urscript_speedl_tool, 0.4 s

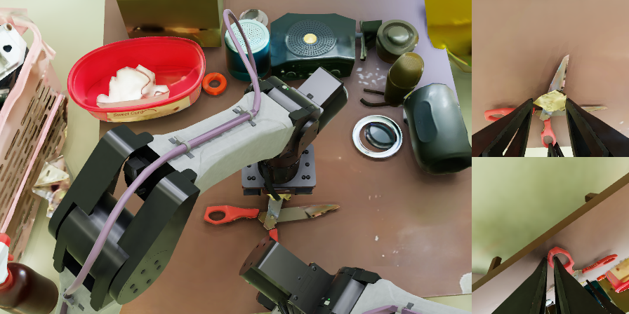R 43 817 167, -19 93 31, -85 -31 42, 9. L 33 800 320, -1 100 3, 100 1 1, 45. Camera 833, -3 91 42, 100 4 0

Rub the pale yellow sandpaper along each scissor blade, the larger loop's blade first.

speedl(in_tool([0.000, 0.000, 0.000, 0.00, 0.00, 0.00]), a=5) # right
rq_move(255) # right
speedl(in_tool([-0.007, 0.000, 0.018, 0.00, 0.00, 0.00]), a=5) # left
rq_move(135) # left
